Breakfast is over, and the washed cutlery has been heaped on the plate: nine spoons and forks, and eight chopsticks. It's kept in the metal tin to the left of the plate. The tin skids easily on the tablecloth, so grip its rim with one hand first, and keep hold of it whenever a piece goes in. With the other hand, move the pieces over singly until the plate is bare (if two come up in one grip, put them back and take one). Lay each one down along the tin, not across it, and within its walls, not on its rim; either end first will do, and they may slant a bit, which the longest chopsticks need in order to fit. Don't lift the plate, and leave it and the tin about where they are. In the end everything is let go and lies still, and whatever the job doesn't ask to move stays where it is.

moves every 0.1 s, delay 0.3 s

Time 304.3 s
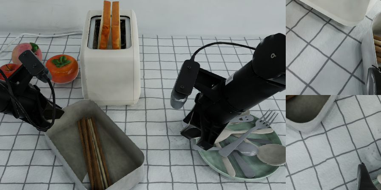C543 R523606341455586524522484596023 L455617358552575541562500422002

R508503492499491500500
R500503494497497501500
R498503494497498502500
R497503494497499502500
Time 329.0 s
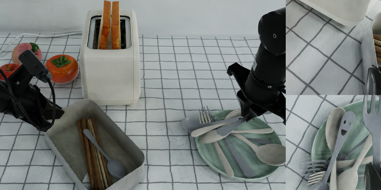C543 R550605349508597521567511426008 L455617358552575541562499422002

R499486495509452494493
R499486494509452494493
R499486494509453494493
R499486494510453494493
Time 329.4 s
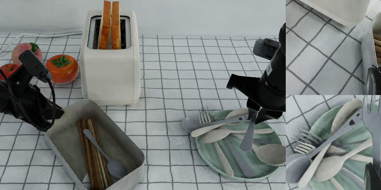C543 R551603347500595530596508472008 L455617358552575541562499422002

R499486494510453495493
R499486493509452495493
R498487496507467497493
R497489499505483499493
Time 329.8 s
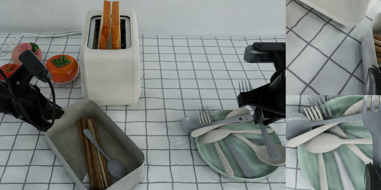C543 R552601344489593534597502526008 L455617358552575541562499422002

R496492499502495501493
R497493498
R498493498
R498494499
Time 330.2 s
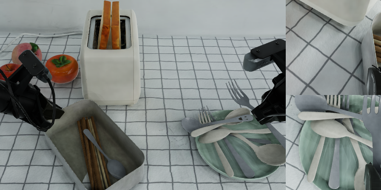C543 R553600344482592534585498552008 L455617358552575541562499422002

R498494499
R497494499
R497493499
R497494499
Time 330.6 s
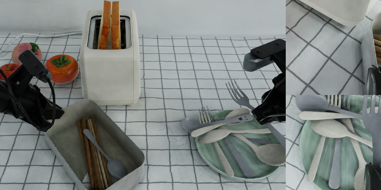C543 R552599343481592534585498552008 L455617358552575541562499422002

R497494499
R497494499
R497493499
R497494499
R498494499
R498495499
R498495499
R498495499
R498495499
R498495499
R498496500
R499498500
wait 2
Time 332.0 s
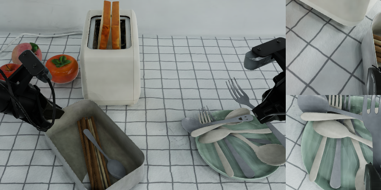C543 R552598343481592535585498552008 L455617358552575541562499422002

hold
R485499500
R472500499499498501493
R448501498498497502493
R432502498497495502493
R420506497495495502493
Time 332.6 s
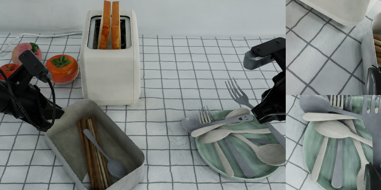C543 R549598343479592534585500552008 L455617358552575541562499422002

R416508496494494502493
R415509496495495502493
R415509495495496502493
R415509495496496502493
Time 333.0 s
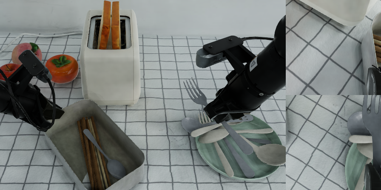C543 R524598342474592529582505557008 L455617358552575541562499422002

R416510495496496501493
R421511496496496501493
R427513496496496501493
R449522496496497500493
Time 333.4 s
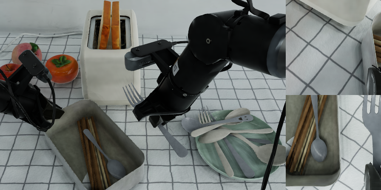C543 R496600340469592524578510562008 L455617358552575541562499422002

R468530497497498499493
R485537499497499498493
R493540502498500498493
R495538504
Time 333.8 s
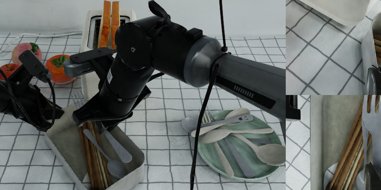C543 R476606338468593518575514565008 L455617358552575541562499422002

R496536504500500499493
R496525503
R497515502
R498507502
